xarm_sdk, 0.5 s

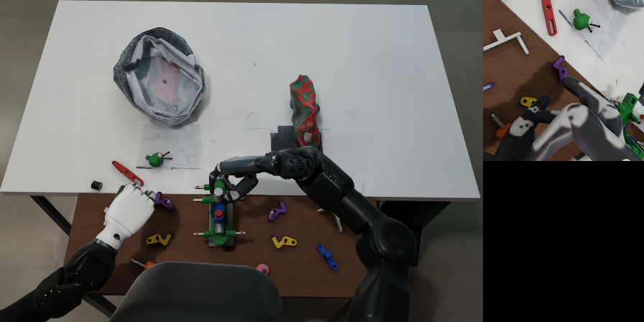R 440 31 193, -73 63 -27, 65 76 6, 18, tips -74 92 151, -80 133 160, -83 101 130, -110 121 131, -96 103 84. L 437 212 159, 44 -14 -89, 60 -69 40, 34, tips 65 95 155, 70 149 160, 74 111 130, 101 133 132, 88 112 84. Camera 28 -40 1102, 49 2 -87, 5 -100 1
right.set_servo_cartesian([439.9, 31.2, 193.5, 168.2, -74.2, 151.1])
right.set_gripper_position(189)
right.move_thumb(-74.2, 91.5, 150.7)
right.move_index(-80.2, 133.5, 160.2)
right.move_middle(-82.8, 101.5, 129.6)
right.move_ring(-110.3, 120.8, 130.8)
right.move_little(-96.5, 103.3, 84.4)
left.set_servo_cartesian([437.0, 212.0, 159.5, 155.6, -12.5, 46.8])
left.set_gripper_position(331)
left.move_thumb(65.4, 95.0, 154.9)
left.move_index(69.6, 149.4, 160.2)
left.move_middle(73.8, 110.9, 130.0)
left.move_ring(101.2, 132.7, 132.2)
left.move_little(88.4, 111.7, 83.6)

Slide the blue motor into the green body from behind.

right.set_servo_cartesian([439.9, 29.9, 188.6, 168.9, -74.1, 150.3])
right.set_gripper_position(0)
right.move_index(-80.0, 132.7, 160.0)
left.set_servo_cartesian([436.9, 211.8, 159.4, 155.7, -12.5, 46.8])
left.set_gripper_position(394)
left.move_thumb(65.4, 95.4, 154.8)
left.move_index(69.5, 148.6, 160.1)
